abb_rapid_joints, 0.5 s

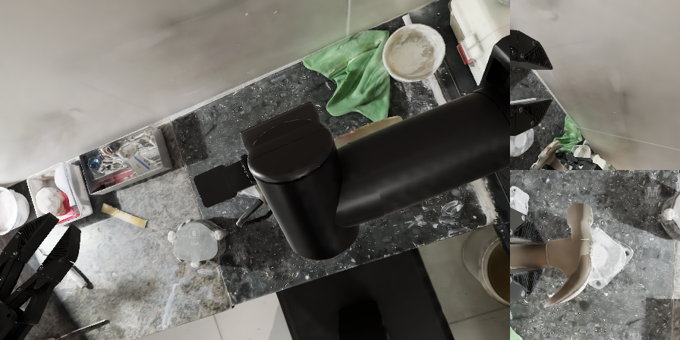R joints -70 -26 86 -121 -21 89 43, 355 -30 180, 5 8 -100, 100 5 5, 28. L joints 15 21 43 -151 4 64 -78, 358 291 390, 66 -59 -47, -67 -75 0, 36. Camera 284 -101 858, 12 20 -97, -32 -92 -23
T_ROB_R: MoveAbsJ [-70.0,-26.2,86.0,-121.5,-21.2,89.3,42.9], vmax, fine, tool0;
T_ROB_R: g_MoveTo 28.0;
T_ROB_L: MoveAbsJ [14.6,20.8,42.8,-151.3,3.9,63.8,-78.0], vmax, fine, tool0;
T_ROB_L: g_MoveTo 36.2;

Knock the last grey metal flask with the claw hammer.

T_ROB_R: MoveAbsJ [-79.6,-25.2,87.1,-97.7,-74.7,89.4,5.3], vmax, fine, tool0;
T_ROB_R: g_MoveTo 0.0;
